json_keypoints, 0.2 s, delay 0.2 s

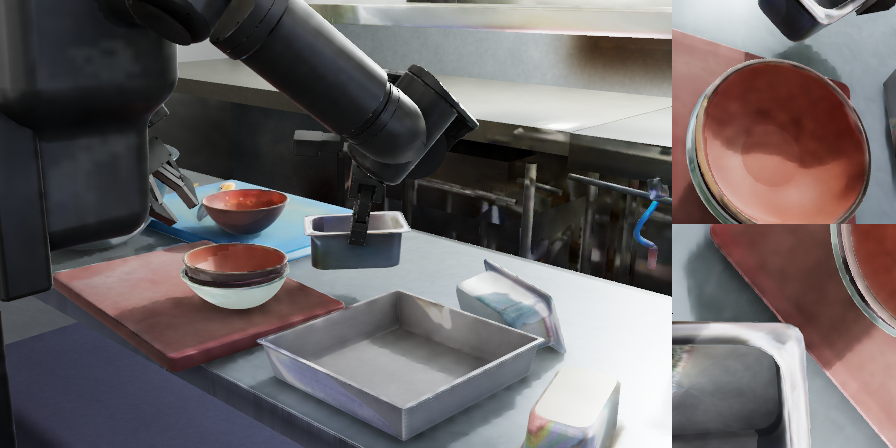R 480 5 121, 2 21 -98, 73 66 16, 13. L 281 222 161, 38 -47 -80, -92 -12 -37, 44. Camera -495 -894 533, 69 67 -29, 70 -72 0
{"right": {"points": [478.2, -20.8, 238.0, 468.4, -6.0, 118.2, 492.4, 15.7, 123.4]}, "left": {"points": [235.5, 279.2, 256.0, 251.5, 218.7, 148.8, 310.5, 226.3, 172.4]}}

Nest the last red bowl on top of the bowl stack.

{"right": {"points": [388.0, -106.8, 267.1, 403.0, -84.4, 149.7, 418.8, -73.6, 155.5]}, "left": {"points": [304.8, 353.8, 259.5, 340.5, 301.5, 152.5, 395.3, 323.9, 179.6]}}
